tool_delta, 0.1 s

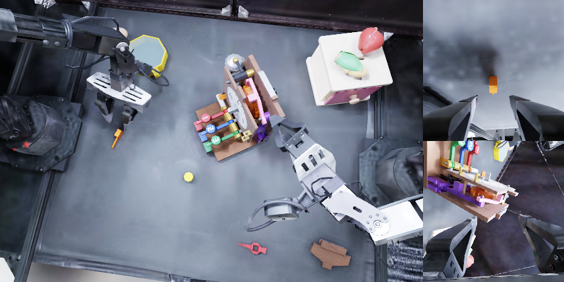R 123 490 137, -45 48 75, -48 -84 25, 67. L -252 668 210, -22 85 -48, 91 1 -41, 38. Camera 718, -1 97 23, 100 1 0

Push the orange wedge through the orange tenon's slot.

R500500500500500500501 L500500516500500500499
